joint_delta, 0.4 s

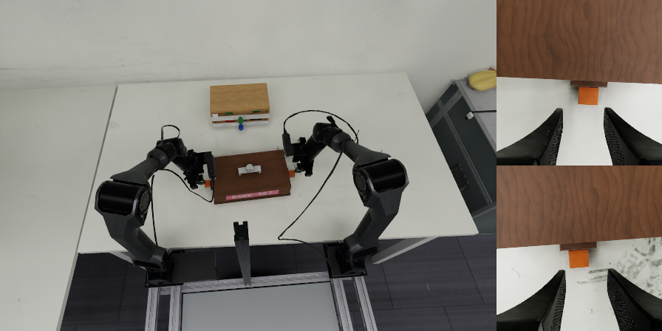R joints 12 101 -63 18 51 -89, 316 -170 70, 4 25 -97, 100 3 5, 37. L joints -15 96 -55 -18 49 82, 290 180 66, 4 -24 -97, -99 -12 -2, 38. Camera -171 18 954, 49 -1 -87, -5 -100 -1

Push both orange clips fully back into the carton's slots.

R425422579592477504501 L584418568410481523501
